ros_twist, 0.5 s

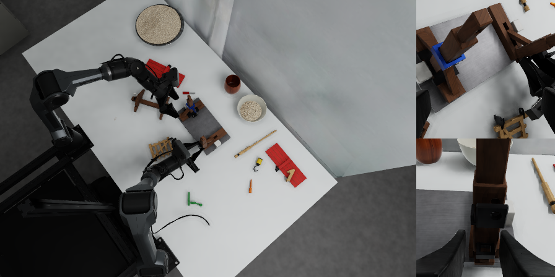R 387 -62 55, 94 -4 -35, -4 -100 1, 30. L 411 108 150, 20 -61 -77, -50 -74 45, 99. Camera 259 -277 1132, 16 20 -97, 77 -64 0

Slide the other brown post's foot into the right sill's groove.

right_twist: {linear: {x: -0.023, y: 0.006, z: -0.028}, angular: {x: 0.00, y: 0.15, z: 0.01}}
right_gripper: {position: 0.000}
left_twist: {linear: {x: 0.000, y: 0.000, z: 0.000}, angular: {x: 0.00, y: 0.00, z: 0.00}}
left_gripper: {position: 0.100}
